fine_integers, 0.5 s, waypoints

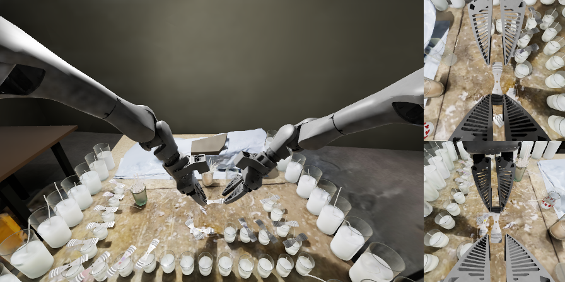R 528 -42 140, -4 61 -79, 100 8 1, 31. L 519 50 133, 8 -40 -91, -99 -10 -5, 21. Base. Camera 47 25 678, 87 -1 -50, -1 -100 1
52806,-4178,14022,-17612,-19163,-6106,3145,51908,4972,13299,21091,-19282,4912,2132,0,0,0

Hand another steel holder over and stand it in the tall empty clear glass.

52780,-4008,13471,-17630,-19178,-6067,3272,51911,4973,13296,21098,-19253,4928,1909,-1,0,-1
